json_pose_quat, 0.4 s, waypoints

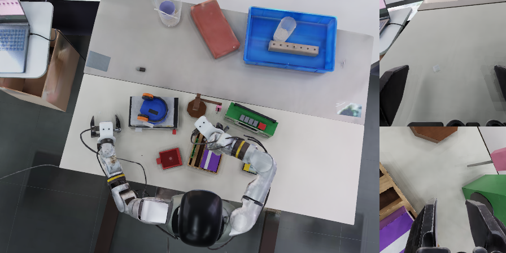R 324 -34 69, 50 -1 -86, 71 -57 42, 26. L 310 410 31, 87 32 -36, 24 -94 -25, 81. Camera 106 41 1333, 16 2 -99, 14 -99 0
{"right": {"position": [0.324, -0.034, 0.069], "rotation": [0.123, 0.856, 0.446, 0.231], "gripper": 0.026}, "left": {"position": [0.310, 0.410, 0.031], "rotation": [0.173, -0.825, -0.035, -0.538], "gripper": 0.081}}

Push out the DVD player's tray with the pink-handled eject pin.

{"right": {"position": [0.335, -0.008, 0.078], "rotation": [0.095, 0.881, 0.315, 0.340], "gripper": 0.033}}
